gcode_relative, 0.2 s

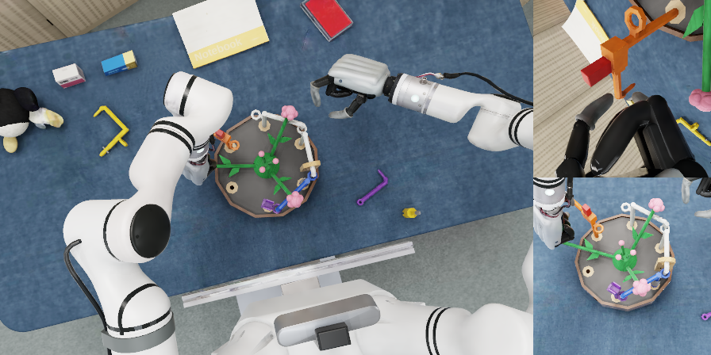R 413 -131 209, -47 70 -54, 80 59 8, 26, tips -21 101 116, -37 125 138, -30 83 79, -44 83 63, -60 81 54. L 431 139 167, 79 -7 -61, -51 49 -71, 23, tips 17 98 119, 42 120 139, 32 81 77, 43 81 61, 56 86 48. Camera 225 42 1008, 10 -2 -99, -24 -97 0

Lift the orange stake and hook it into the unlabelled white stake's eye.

T1 G91 G1 X0.0 Y0.0 Z0.0 A0.0 B0.0 C0.0 S33.5
T2 G91 G1 X0.1 Y-5.2 Z-2.2 A0.0 B0.0 C0.0 S21.1
